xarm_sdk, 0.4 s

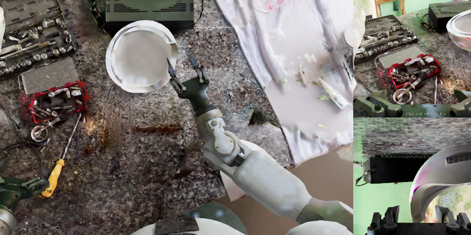R 541 -61 96, 95 29 -8, -29 96 4, 55. L 295 343 165, 77 -22 -60, -27 -96 0, 102. Camera 95 -2 1256, 23 -3 -97, -12 -99 0
right.set_servo_cartesian([541.2, -61.0, 96.1, 157.4, 84.7, 174.5])
right.set_gripper_position(461)
left.set_servo_cartesian([295.4, 342.7, 164.7, -179.7, -53.3, -15.9])
left.set_gripper_position(850)

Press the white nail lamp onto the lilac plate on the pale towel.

right.set_servo_cartesian([570.9, -52.2, 96.0, 157.9, 84.8, 174.8])
right.set_gripper_position(464)
